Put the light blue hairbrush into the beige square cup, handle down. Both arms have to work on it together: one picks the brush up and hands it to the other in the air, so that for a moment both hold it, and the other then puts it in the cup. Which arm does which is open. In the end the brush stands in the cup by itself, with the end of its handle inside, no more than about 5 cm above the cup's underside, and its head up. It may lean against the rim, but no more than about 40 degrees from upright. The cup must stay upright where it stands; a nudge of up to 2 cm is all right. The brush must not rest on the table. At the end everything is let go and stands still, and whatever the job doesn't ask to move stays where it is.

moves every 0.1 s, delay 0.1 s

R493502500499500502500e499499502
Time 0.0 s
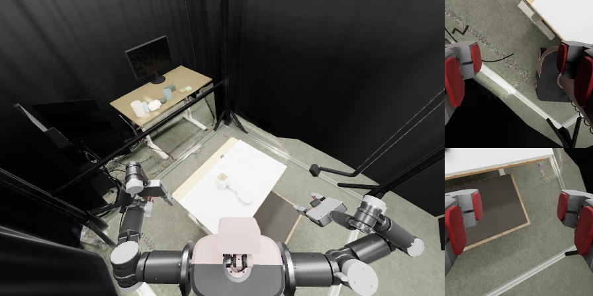C551 R612754348499584554586472544104e666690283 L398761352499600501600501501103e377708329

R477507501496499506500e497496506
R456515501491499511500e494492513
R442519502488501515500e491489519
R438522505487504517500e489489521
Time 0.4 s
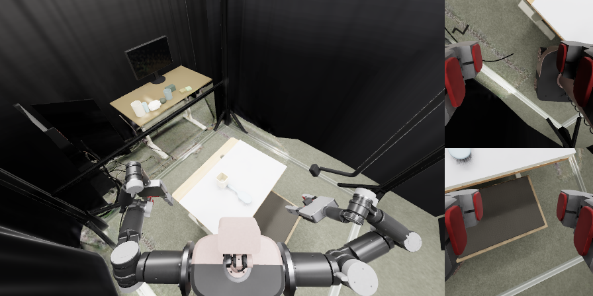C551 R594761349485589543588493546106e663688289 L398761352499600501600501501105e377708329

R442523508487507517500e488490522
R450524511487509515500e487491521
R462523514489510512500e487492520
R474517515493509508500e490494514
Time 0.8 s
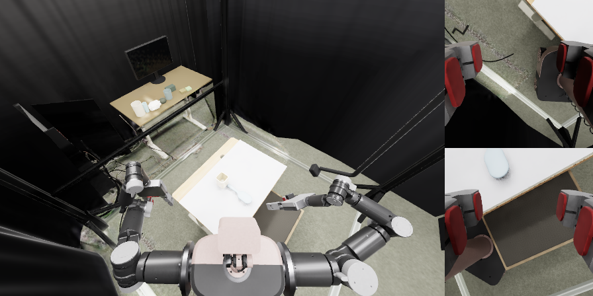C551 R573770354469590532592519535106e659684297 L398761352499600501600501500105e377708329

R488511509496505504500e494496508
R497503503e499499501
hold
hold
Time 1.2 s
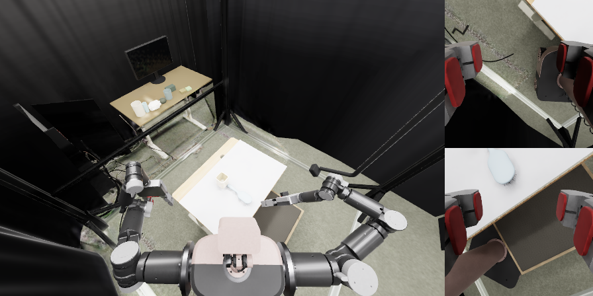C551 R567774358466589529592527527106e656682301 L398761352499600501600501500105e377708329

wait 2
R495501501501498500500e498499503
R481509505501494500500e489495513
R466520509502488499500e476489526
R458530511504484497500e464487534
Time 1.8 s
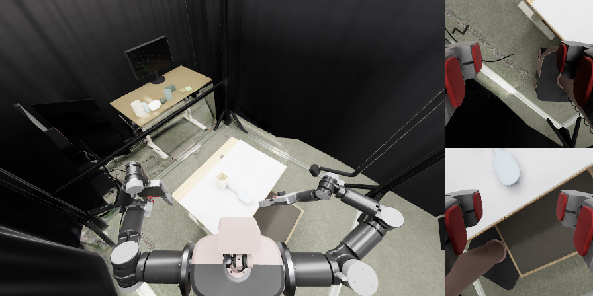C551 R559779360463589527589526537106e650681307 L398761352499600501600501500105e377708329

R457538515506482495500e454487537
R462542519508481493500e448488535
R471542521510483492500e446490529
R478537521511484492500e450493522
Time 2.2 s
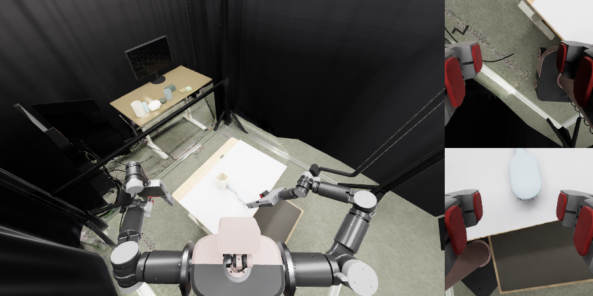C551 R544793368463589527579515560106e634676319 L398761352499600501600501500105e377708329

R486529519509487493500e460497515
R494516512506492495500e476499507
R498506504502497498500e491499502
hold
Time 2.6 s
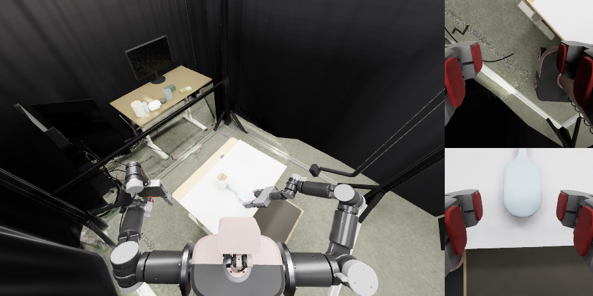C551 R539803375466589532569501573106e619675325 L398761352499600501600501500105e377708329

hold
hold
hold
R498503499e498500501
R494513499499499501500e492505504
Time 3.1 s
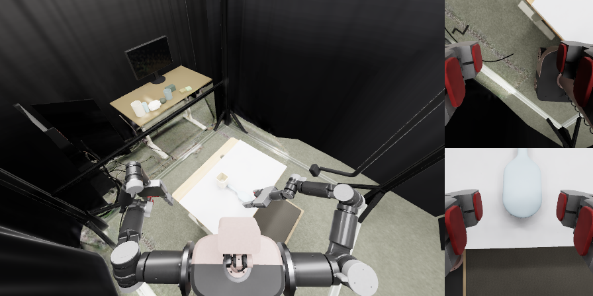C551 R538803375466588532569501572106e618676326 L398761352499600501600501500105e377708329

R492523502e486511507
R493529507499499500500e482516508
R494528512500499499500e481517507
R497523514502501499500e484515505
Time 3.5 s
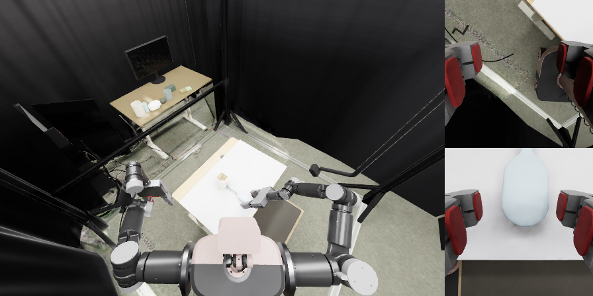C551 R535814379465588531567501574106e612680328 L398761352499600501600501500105e377708329

R499516510e489510503
R500507503e496504501
hold
hold
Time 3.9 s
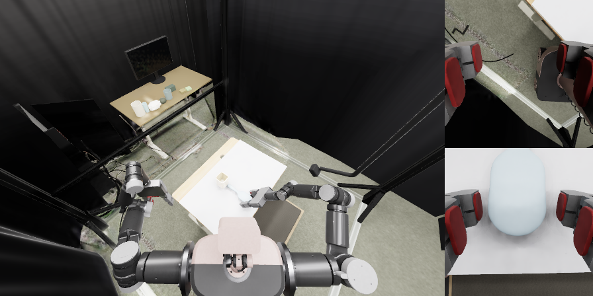C551 R535818381466588532568499574106e609683329 L398761352499600501600501500105e377708329

hold
hold
R500500501500500500460
R500500501500500500460
R500500500500500500460
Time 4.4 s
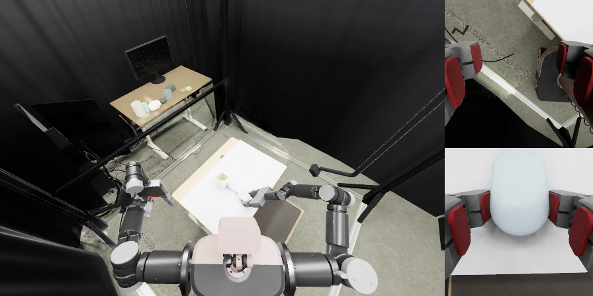C551 R535818381466588532568499574057e609683329 L398761352499600501600501500105e377708329

R500500500500499500469
R500500500500500500476
R500500500500500500476
R501500500500499499476
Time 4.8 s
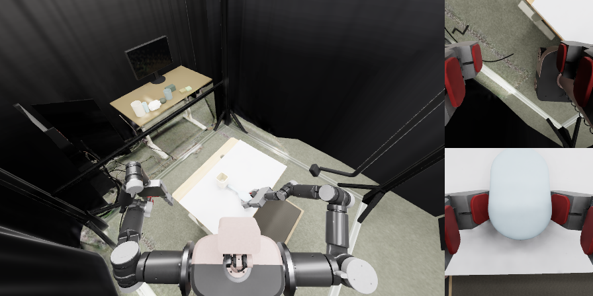C551 R535818381466588532567499574055e609684329 L398761352499600501600501500105e377708329

hold
hold
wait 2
R505496501499503501490e505496499
R519483504494511503490e518488496
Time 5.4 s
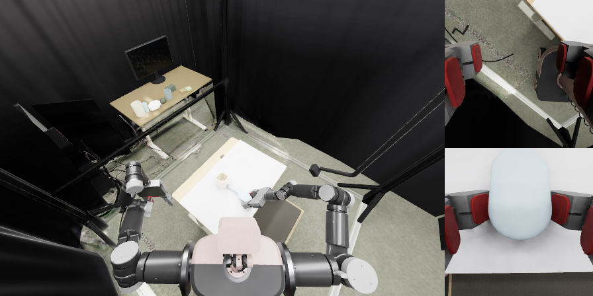C551 R536818381466588532568499574055e610683329 L398761352499600501600501500105e377708329

R530466504489520507490e533478490
R530449500485525512490e546472483
R518432491482526517490e552472474
R500418483482523522490e553475468
